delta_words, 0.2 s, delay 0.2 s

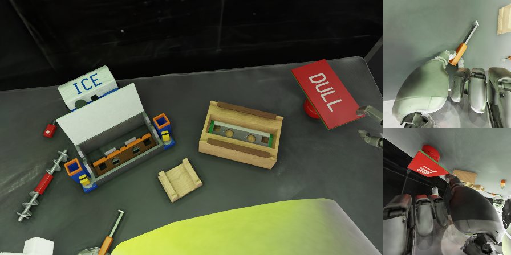R 409 647 331, -32 74 60, 25 67 -69, 37, tips -49 -71 200, -47 -117 200, -25 -78 96, -5 -80 91, 14 -87 81. L -211 771 50, 30 64 71, 92 0 -39, 14, tips -43 83 193, -43 105 193, -26 76 99, -5 79 94, 13 84 83. Camera 784, 0 90 44, 100 0 0

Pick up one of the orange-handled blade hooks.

R right 0 tipaway 0 open 1t500499500i500500500r500500500 L up 3 near 1 tipaway 0 close 14r500500500
